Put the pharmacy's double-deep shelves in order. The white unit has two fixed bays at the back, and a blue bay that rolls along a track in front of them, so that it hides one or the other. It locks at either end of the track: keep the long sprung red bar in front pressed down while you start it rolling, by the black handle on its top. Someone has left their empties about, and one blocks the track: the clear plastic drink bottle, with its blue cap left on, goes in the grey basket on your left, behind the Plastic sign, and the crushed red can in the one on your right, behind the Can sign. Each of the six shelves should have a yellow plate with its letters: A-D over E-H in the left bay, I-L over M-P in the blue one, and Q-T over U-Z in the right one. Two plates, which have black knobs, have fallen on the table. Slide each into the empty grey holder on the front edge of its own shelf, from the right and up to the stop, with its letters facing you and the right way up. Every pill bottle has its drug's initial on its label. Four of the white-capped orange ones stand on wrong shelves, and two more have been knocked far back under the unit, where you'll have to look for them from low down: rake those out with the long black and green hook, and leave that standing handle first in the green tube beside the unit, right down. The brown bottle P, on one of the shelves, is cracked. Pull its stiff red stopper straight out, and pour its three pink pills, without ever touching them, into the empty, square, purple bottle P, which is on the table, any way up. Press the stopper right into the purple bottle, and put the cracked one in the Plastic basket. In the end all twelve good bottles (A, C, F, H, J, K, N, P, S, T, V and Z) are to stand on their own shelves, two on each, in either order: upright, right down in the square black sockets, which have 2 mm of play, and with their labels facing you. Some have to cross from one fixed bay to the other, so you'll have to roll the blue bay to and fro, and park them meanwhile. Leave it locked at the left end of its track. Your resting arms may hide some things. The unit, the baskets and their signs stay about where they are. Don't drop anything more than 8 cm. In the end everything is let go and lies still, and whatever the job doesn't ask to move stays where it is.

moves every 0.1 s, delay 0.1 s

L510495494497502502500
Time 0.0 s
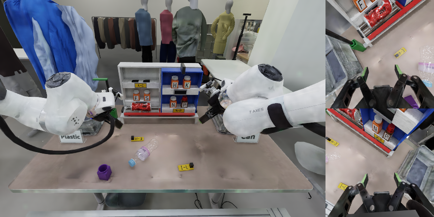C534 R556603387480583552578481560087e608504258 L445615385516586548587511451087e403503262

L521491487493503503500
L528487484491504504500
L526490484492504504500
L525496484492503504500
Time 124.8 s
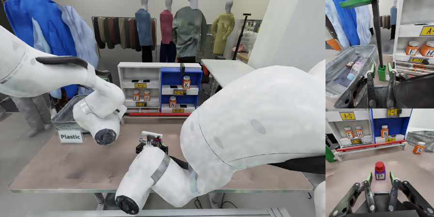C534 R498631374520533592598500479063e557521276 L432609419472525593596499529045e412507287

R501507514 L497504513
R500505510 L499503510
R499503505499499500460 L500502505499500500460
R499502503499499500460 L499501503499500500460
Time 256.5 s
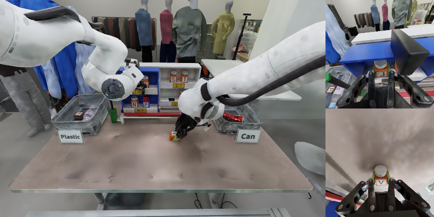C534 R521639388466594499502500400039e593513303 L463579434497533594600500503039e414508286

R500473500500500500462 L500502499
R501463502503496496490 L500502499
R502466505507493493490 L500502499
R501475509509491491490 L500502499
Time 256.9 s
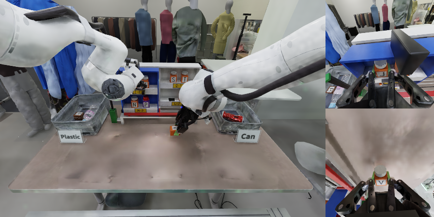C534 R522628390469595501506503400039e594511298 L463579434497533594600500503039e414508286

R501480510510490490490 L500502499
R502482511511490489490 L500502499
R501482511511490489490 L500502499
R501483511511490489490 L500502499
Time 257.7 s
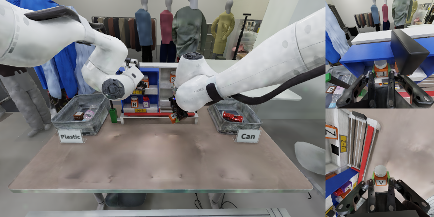C534 R522613399494596527542527413039e593509293 L463579434497533594600500503039e414508286

R500486517511490489490 L500502499
R499489518511490489490 L500502499
R498491519512490489490 L500502499
R499494521512490490490 L500502499
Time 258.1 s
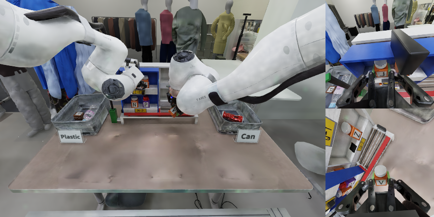C534 R522607406504590543560532427039e592509293 L463579434497533594600500503039e414508286

R499496522512490490490 L500502499
R500498522511489490490 L500502499
R499499522511489490490 L500502499
R499499522512490490490 L500502499
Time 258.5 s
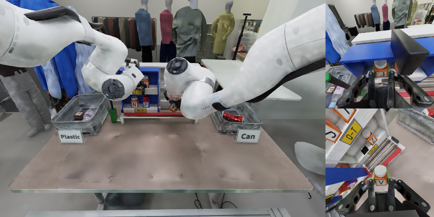C534 R521606414509581558576532444039e590511296 L463579434497533594600500503039e414508286

R498500522512490490490 L500502499
R497500522512489490490 L500502499
R499500522511489490490 L500502499
R500501522512489490490 L500502499
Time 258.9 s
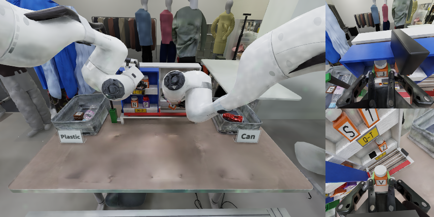C534 R521606424510566574590526465039e588514301 L463579434497533594600500503039e414508286

R498501521512490490490 L500502499
R498501521512490490490 L500502499
R498500522512489490490 L500502499
R499500513507494495490 L500502499
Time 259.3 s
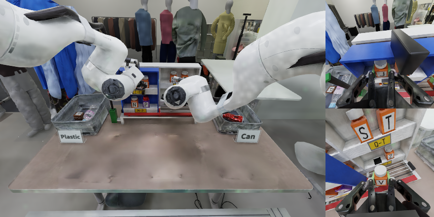C534 R521606432507553584597517481039e586516304 L463579434497533594600500503039e414508286

R499501511506495496490e493504503 L500502499
R498498512507493493490 L500502499
R498500514507493494490 L500502499
R500502508503496497490 L500502499
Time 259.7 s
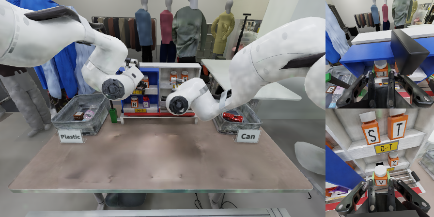C534 R520607438503543590599508493039e584518307 L463579434497533594600500503039e414508286

R499499506503497497490 L500502499
R499498506504496497490 L500502499
R500500508505496497490 L500502499
R499501509504496497490 L500502499
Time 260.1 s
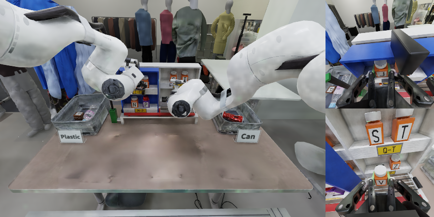C534 R520607440500538592600504499039e583519308 L463579434497533594600500503039e414508286

R499500508504496496490 L500502499
R499499507503497497490 L500502499
R500499503 L500502499
R499499501 L500502499
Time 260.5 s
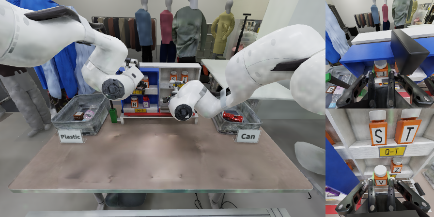C534 R520607442498535594600500503039e583520310 L463579434497533594600500503039e414508286

L500502499
L500502499
L500502499
L500502499
L500502499
L500502499
L500502499
L500502499
L500502499
L500502499
L500502499
R500500511 L500502499499500500517
R500501521 L500502498499500500517
